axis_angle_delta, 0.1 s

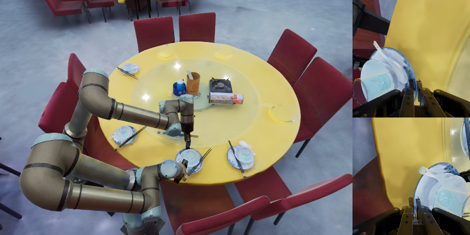R 330 -268 78, 45 6 -89, 88 12 45, 7. L 470 -199 77, -38 -31 -87, 67 56 -49, 8. Camera -96 -548 1127, 52 40 -76, 59 -80 -1

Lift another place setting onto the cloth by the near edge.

right position: -0.3 0.4 0.1; rotation: -0.01 0.02 1.00 4.5; gripper: 0.0
left position: -0.8 1.4 0.2; rotation: -0.02 0.00 1.00 4.4; gripper: 0.0
